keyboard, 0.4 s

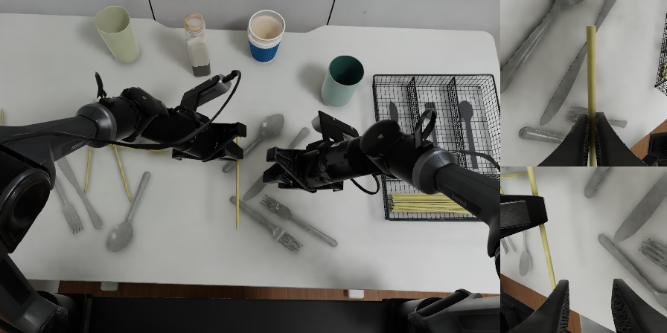R 62 717 232, -63 77 4, 76 63 -12, 28. L -12 736 286, 67 74 1, 74 -67 0, 4. Camera 845, 2 94 33, 100 -2 0

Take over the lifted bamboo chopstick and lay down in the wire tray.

R> a14 r2 w1 i1 q3 j1 L> d1 x4
